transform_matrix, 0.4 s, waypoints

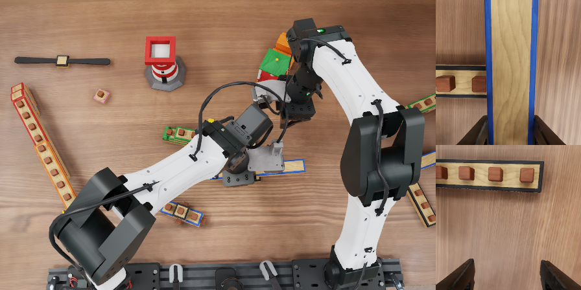R 361 -145 83, -18 22 -96, 98 8 -16, 48. L 238 -51 59, 3 -29 -96, -100 -4 -2, 31. Camera 27 25 885, 31 -2 -95, -3 -100 1
right matrix: -0.044 0.983 -0.177 0.361 0.972 0.083 0.219 -0.145 0.230 -0.163 -0.960 0.083; gripper: 0.048
left matrix: 0.038 -0.999 0.028 0.238 -0.957 -0.044 -0.285 -0.051 0.286 -0.016 -0.958 0.059; gripper: 0.031

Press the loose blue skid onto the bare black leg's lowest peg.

right matrix: -0.044 0.983 -0.177 0.361 0.972 0.083 0.219 -0.145 0.230 -0.162 -0.960 0.083; gripper: 0.049
left matrix: 0.034 -0.999 0.008 0.234 -0.965 -0.035 -0.261 -0.048 0.261 0.001 -0.965 0.047; gripper: 0.000
